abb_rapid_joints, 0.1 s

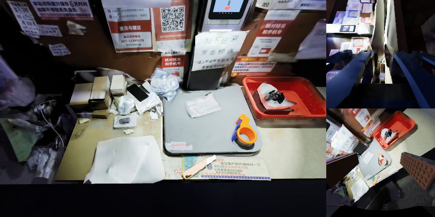R joints 99 -37 -144 -54 -144 -80, 248 -508 540, 57 -1 -82, -52 -78 -35, 75. L joints 102 68 -62 -58 -92 117, 163 313 43, 78 -63 -1, -1 0 -100, 12. Torso joints 149. Base. Head 0 53. Camera 23 1 760, 60 -1 -80, -1 -100 0
T_ROB_R: MoveAbsJ [99.3,-37.0,-144.5,-54.2,-143.9,-80.1], vmax, fine, tool0;
T_ROB_R: g_MoveTo 75.1;
T_ROB_L: MoveAbsJ [102.5,68.0,-61.8,-57.5,-92.0,116.6], vmax, fine, tool0;
T_ROB_L: g_MoveTo 12.3;
Set_torso [148.9];
Set_base [0.0,0.0,0.0];
Set_head [0.0,53.0];

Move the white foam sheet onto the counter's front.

T_ROB_L: MoveAbsJ [102.5,68.4,-60.9,-57.5,-92.1,116.3], vmax, fine, tool0;
T_ROB_L: g_MoveTo 0.0;
Set_head [0.0,52.9];
